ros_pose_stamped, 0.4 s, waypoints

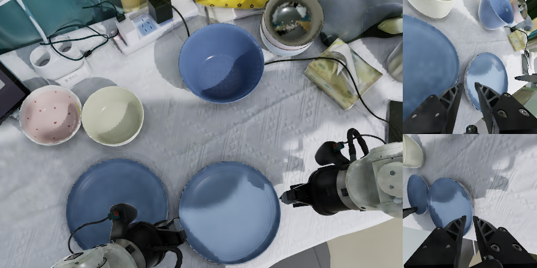R 192 -161 75, 16 49 -86, -19 -84 -51, 17. L 231 63 80, 24 -53 -81, -17 -85 50, 24. Camera 169 25 965, 22 -9 -97, -36 -93 0
right_pose: {position: {x: 0.1919, y: -0.1609, z: 0.0746}, orientation: {x: -0.957, y: 0.113, z: -0.054, w: 0.261}}
right_gripper: {position: 0.0169}
left_pose: {position: {x: 0.2311, y: 0.0626, z: 0.0805}, orientation: {x: 0.951, y: -0.051, z: 0.141, w: 0.271}}
left_gripper: {position: 0.0240}

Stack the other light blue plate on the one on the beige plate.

right_pose: {position: {x: 0.2117, y: -0.1811, z: 0.1114}, orientation: {x: -0.958, y: 0.112, z: -0.058, w: 0.258}}
right_gripper: {position: 0.0181}
left_pose: {position: {x: 0.2411, y: 0.0919, z: 0.1260}, orientation: {x: 0.952, y: -0.050, z: 0.141, w: 0.267}}
left_gripper: {position: 0.0243}
